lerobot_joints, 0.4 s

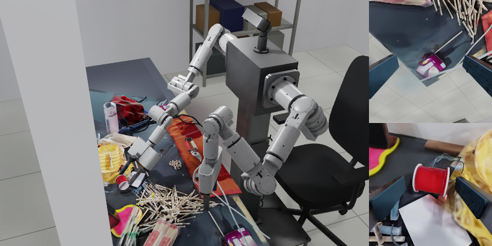R joints -47 111 61 -41 -14 41 25, 646 24 48, 72 24 -65, 32 -95 1, 72. L joints -143 -65 124 -108 -62 133 -16, 414 438 230, -3 1 -100, -62 -78 1, 94. Camera 869 1410 1292, -28 -78 -56, -94 34 0
{"right_j1.pos": -47.4, "right_j2.pos": 111.0, "right_j3.pos": 60.9, "right_j4.pos": -41.3, "right_j5.pos": -13.6, "right_j6.pos": 40.8, "right_j7.pos": 25.1, "right_grip.pos": 76, "left_j1.pos": -142.6, "left_j2.pos": -64.6, "left_j3.pos": 123.6, "left_j4.pos": -107.6, "left_j5.pos": -62.3, "left_j6.pos": 132.7, "left_j7.pos": -16.1, "left_grip.pos": 100}

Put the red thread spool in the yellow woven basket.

{"right_j1.pos": -43.9, "right_j2.pos": 112.9, "right_j3.pos": 64.1, "right_j4.pos": -30.4, "right_j5.pos": -16.4, "right_j6.pos": 33.7, "right_j7.pos": 26.6, "right_grip.pos": 75, "left_j1.pos": -142.2, "left_j2.pos": -64.4, "left_j3.pos": 123.5, "left_j4.pos": -108.2, "left_j5.pos": -62.4, "left_j6.pos": 132.7, "left_j7.pos": -16.3, "left_grip.pos": 100}
